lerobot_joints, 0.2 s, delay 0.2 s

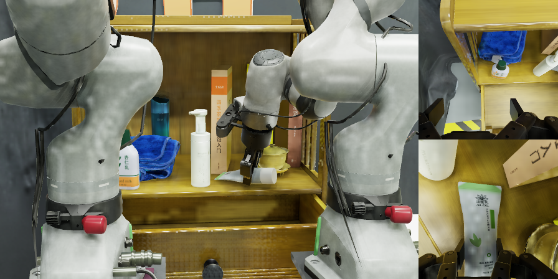R joints -15 23 17 -135 -112 175 47, 503 -124 26, 42 4 -91, 81 -46 35, 43. L joints 4 -64 5 -161 1 126 9, 351 274 391, 49 0 -87, -5 -100 -2, 88. Camera -813 103 416, 97 -9 -22, -9 -100 0
{"right_j1.pos": -15.0, "right_j2.pos": 22.7, "right_j3.pos": 17.1, "right_j4.pos": -135.4, "right_j5.pos": -112.0, "right_j6.pos": 175.5, "right_j7.pos": 46.7, "right_grip.pos": 48, "left_j1.pos": 4.0, "left_j2.pos": -64.0, "left_j3.pos": 4.9, "left_j4.pos": -161.5, "left_j5.pos": 1.5, "left_j6.pos": 126.4, "left_j7.pos": 8.6, "left_grip.pos": 100}

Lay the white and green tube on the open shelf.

{"right_j1.pos": -15.1, "right_j2.pos": 23.2, "right_j3.pos": 17.7, "right_j4.pos": -134.5, "right_j5.pos": -114.7, "right_j6.pos": 173.9, "right_j7.pos": 50.0, "right_grip.pos": 4, "left_j1.pos": 4.0, "left_j2.pos": -64.0, "left_j3.pos": 4.9, "left_j4.pos": -161.5, "left_j5.pos": 1.5, "left_j6.pos": 126.4, "left_j7.pos": 8.6, "left_grip.pos": 100}
